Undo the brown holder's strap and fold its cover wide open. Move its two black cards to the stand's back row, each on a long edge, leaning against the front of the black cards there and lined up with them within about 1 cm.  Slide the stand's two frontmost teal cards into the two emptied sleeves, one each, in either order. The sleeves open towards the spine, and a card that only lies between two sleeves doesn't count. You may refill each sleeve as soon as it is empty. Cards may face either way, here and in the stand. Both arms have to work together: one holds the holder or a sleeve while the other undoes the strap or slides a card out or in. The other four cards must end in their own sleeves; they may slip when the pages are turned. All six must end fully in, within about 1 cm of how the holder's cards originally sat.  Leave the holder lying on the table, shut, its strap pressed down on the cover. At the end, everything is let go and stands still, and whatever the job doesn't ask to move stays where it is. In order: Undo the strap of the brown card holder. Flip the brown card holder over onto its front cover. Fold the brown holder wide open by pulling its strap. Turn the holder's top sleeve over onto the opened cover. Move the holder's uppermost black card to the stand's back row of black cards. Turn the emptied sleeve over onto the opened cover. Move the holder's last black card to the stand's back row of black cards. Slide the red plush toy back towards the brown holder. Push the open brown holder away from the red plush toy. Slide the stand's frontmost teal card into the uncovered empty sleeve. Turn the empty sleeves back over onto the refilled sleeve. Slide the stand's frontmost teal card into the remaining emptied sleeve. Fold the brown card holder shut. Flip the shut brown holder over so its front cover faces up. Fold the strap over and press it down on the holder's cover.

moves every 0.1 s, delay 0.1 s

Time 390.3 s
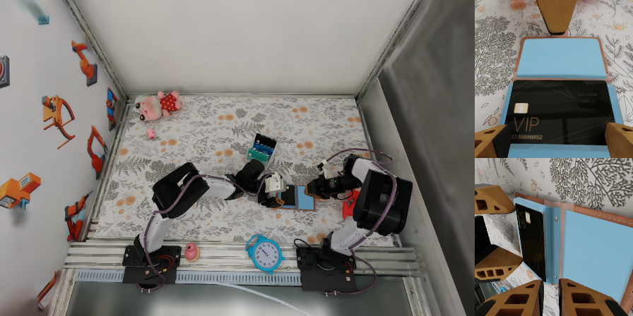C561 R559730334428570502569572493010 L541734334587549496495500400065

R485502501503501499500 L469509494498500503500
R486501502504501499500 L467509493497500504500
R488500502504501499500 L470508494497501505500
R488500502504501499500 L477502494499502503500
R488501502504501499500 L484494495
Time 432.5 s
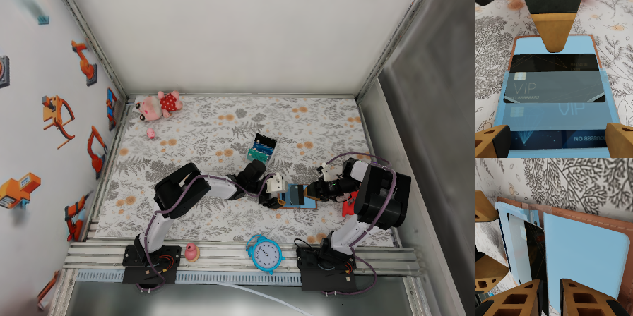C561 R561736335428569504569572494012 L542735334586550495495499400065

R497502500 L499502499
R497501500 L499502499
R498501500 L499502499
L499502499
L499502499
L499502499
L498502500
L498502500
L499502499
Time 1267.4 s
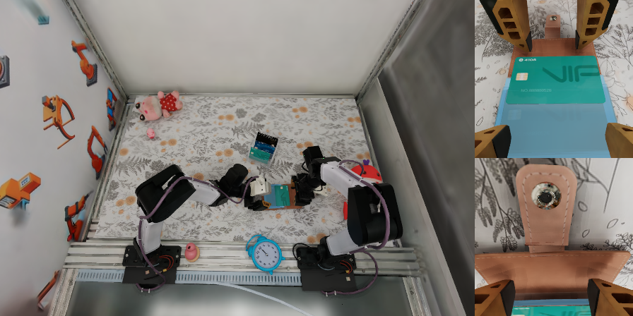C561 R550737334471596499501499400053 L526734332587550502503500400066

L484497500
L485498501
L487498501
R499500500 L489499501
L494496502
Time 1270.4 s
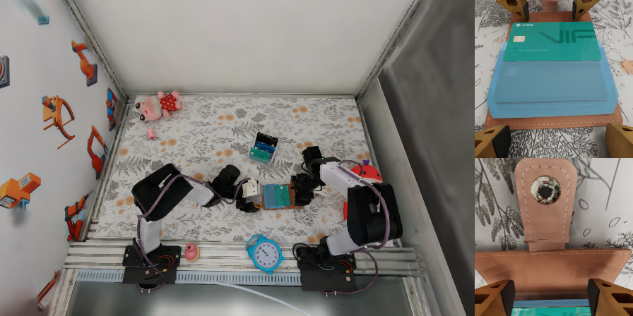C561 R550737334471596499501499400053 L519738332585552501502499400066

L506493503
L507493503
L509494503
L510494504
L509494505
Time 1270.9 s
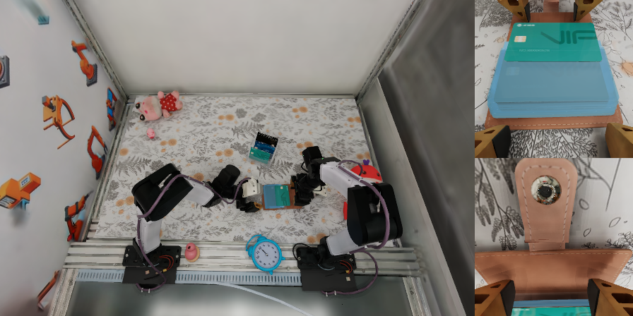C561 R550737334471596499501499400053 L519738332585552501503497400066

L509494505
L509494505
L509494504
L508494504
L508494504
L508494504
L508494504
L508494504
L508494503
L507494502
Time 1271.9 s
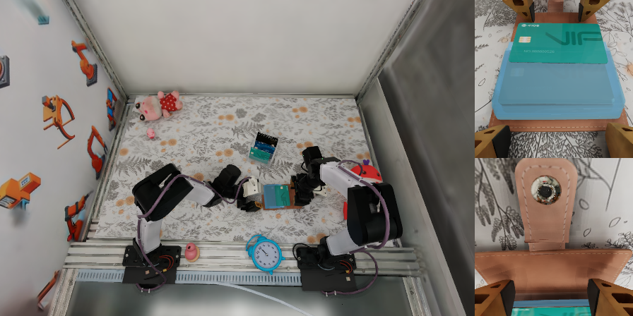C561 R550737334471596499501499400053 L520738333585553503505498400066

L506494501
L505494501
L505494501
L505494501
L505494501
L504494500
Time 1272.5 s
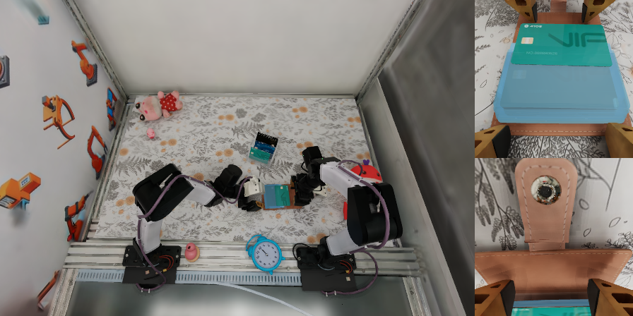C561 R550737334471596499501499400053 L521738333584554504506498400066

L504495500
L503495500
L503495500
L503495500
L503495500
L503495500
L503495500
L503495500
L503495500
L503495500
L502496501
L501496502
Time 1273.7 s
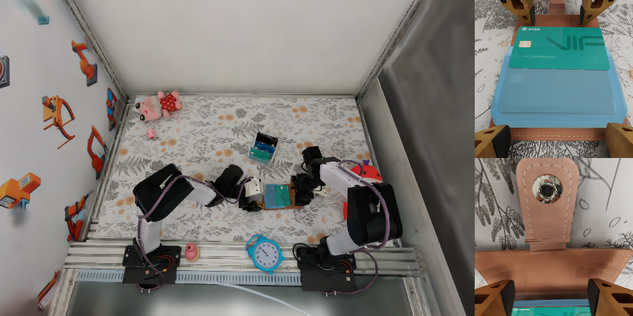C561 R550737334471596499501499400053 L521737333584553503505498400066

L500497502
L500497502
L500497502
L500497502
L500497502
L500497502
L500497502
L500497502
L500497501
L501497500
R498499500500499500500 L502499500
R496499500500497500500 L503501501
R496499500 L503502501
R496499500 L502503501
R497498501 L501505501
R497498502 L501506501
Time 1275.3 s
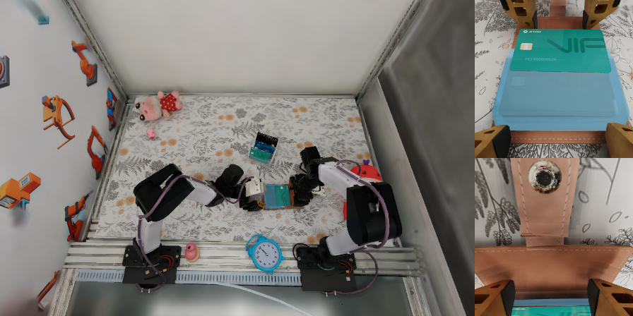C561 R548737334471596498503499400053 L522737333585553504505498400066

R498498502 L501505500
R499498502 L501504500
R499498503 L500505500
R499498503 L501504500
R499498503 L500505500
R499498503 L500505500
R499498503 L500505500
R499498503 L500504500
R500498503 L500504500
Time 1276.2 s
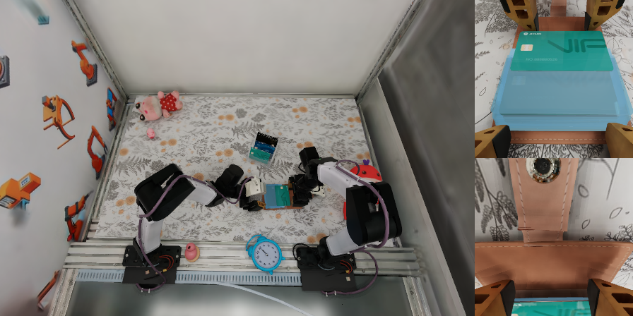C561 R548737334471596498504499400053 L522737334585552504505499400066

R500498502 L500504499
L500504499
L500504499
L500504499
R498499501 L500503500
R496499501 L500501500
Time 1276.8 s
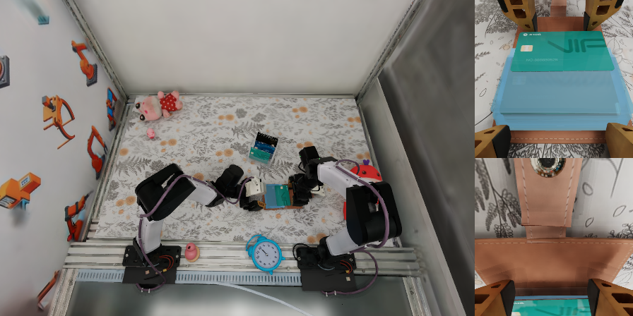C561 R548737334471596498503499400053 L522738334585552504505499400066

R495499501
R495500501
R496500501
R496500501
R496500502
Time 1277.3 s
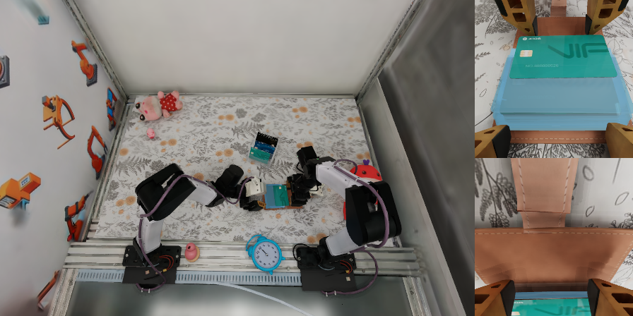C561 R546737334471596497504498400053 L522738334585552504505499400066

R496500502
R497500503
R498500503 L499502499
R498500503 L499502499
R499500503 L499502499
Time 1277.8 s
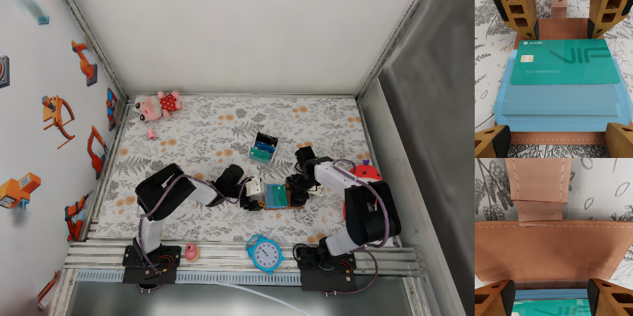C561 R545737333471596497503498400053 L523737334585552504505499400066

R499500503 L499502499
R499500503
R499500503
R499500503
R499500503
R499500502
hold
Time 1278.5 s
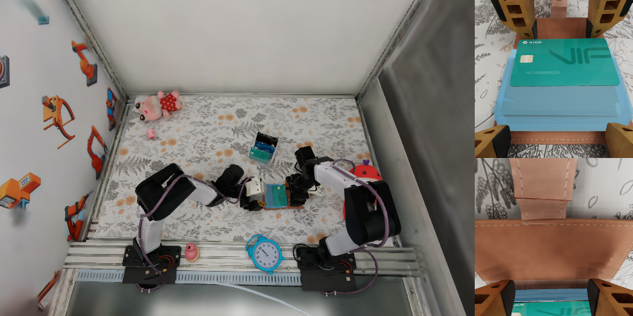C561 R545737334471596498503499400053 L523737334585552504505499400066

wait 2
R498499501
R497499501
R495499501
R495499500
R496500500
R496500500
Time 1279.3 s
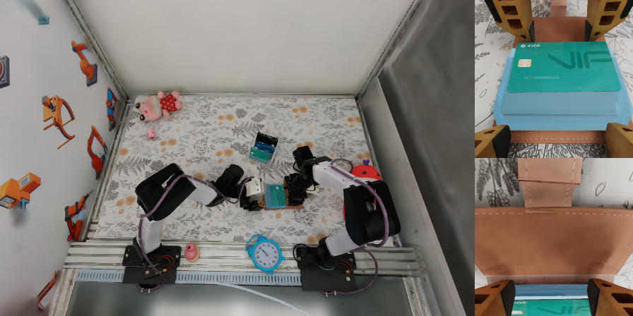C561 R543737334471596498504499400053 L523738334585552504505499400066

R497500500
R497500501
R497500501
R497500501
R498500500
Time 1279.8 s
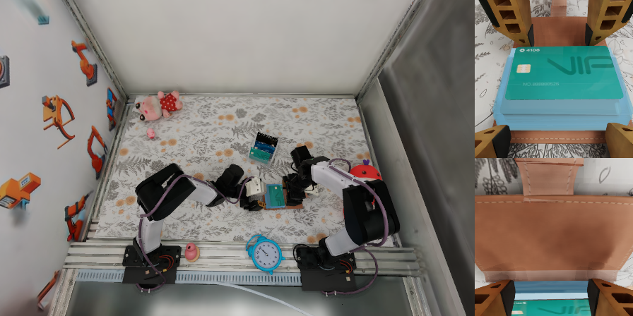C561 R542737334471596498504499400053 L523738334585552504505499400066

hold
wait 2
R499500500
R498500500
R497500500
R497500500
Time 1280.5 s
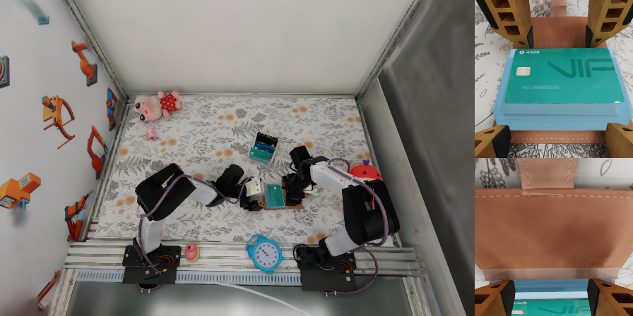C561 R541737334471596498503499400053 L523738334585552504505499400066

R497500500
R497500500
R497499500
R496499500
R497500501
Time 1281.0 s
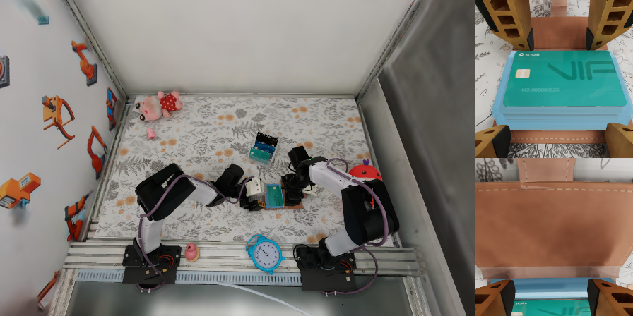C561 R540737334472596498503499400053 L523738334585552504505499400066

R497500501
R498499501
R498499501
R498499500
R498499501
R498499501
R498499500
R498499500
R498499500
R498499501
R498499500
R498499501
R503498500
R508496500
R512494501502492501500
R514491502504484500500
R515489502505478500500
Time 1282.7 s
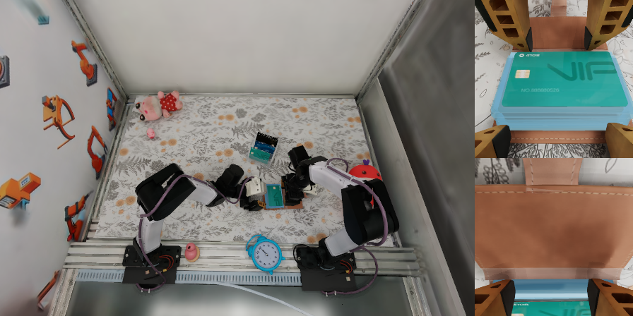C561 R542736335472596499508501400053 L523738334585552504505499400066

R515488500505474499500
R517489498505473498500
R518490496504472498500
R519491496504472497500
R519491496504472497500
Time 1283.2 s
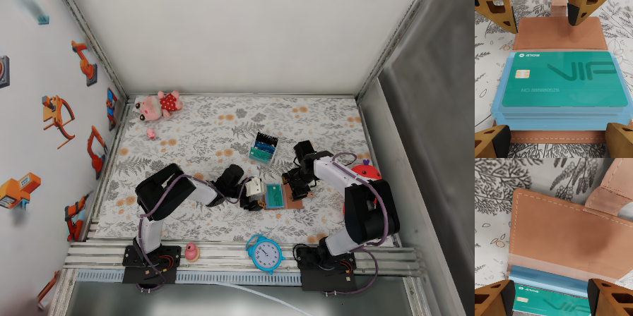C561 R545733338472596499537510408053 L523738334585552504505499400066

R519491496505472497500
R520492496505472496500
R518495497505471496495
R515497498505471496495
R514500499505471496500
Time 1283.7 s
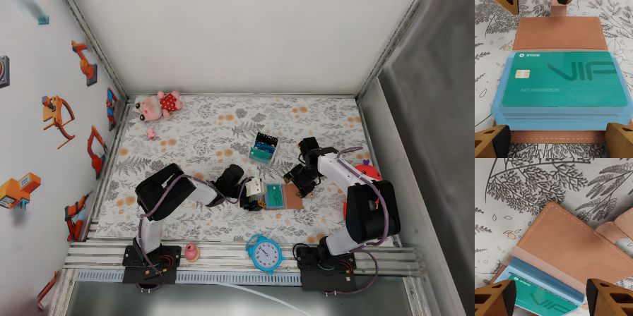C561 R549730340474596499565517425049 L523738334585552504505499400066

R513503499505471496500
R514505499505472495500
R514505500505472496500
R513505501506472496500
R513505502506472496500
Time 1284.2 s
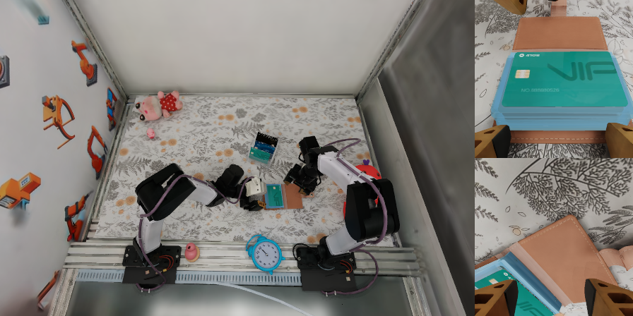C561 R550731341476597498586520452049 L523738334585552504505499400066

R512505504506472496500
R512505505507471496500
R512505507508471496500
R512504509509472497500
R511503507506479497500
